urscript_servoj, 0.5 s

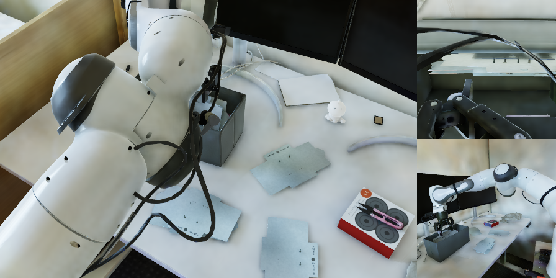R joints -24 58 47 -65 -36 99 -157, 714 42 113, -17 1 -99, -5 -100 0, 88. Camera -72 -336 915, 62 25 -74, 38 -93 0
servoj([-0.4271, 1.0181, 0.8201, -1.1391, -0.6341, 1.7351, -2.7453])
rq_move(0)

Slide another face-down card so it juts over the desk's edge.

servoj([-0.6982, 0.8339, 0.9757, -1.5247, -0.6515, 1.8377, -2.6847])
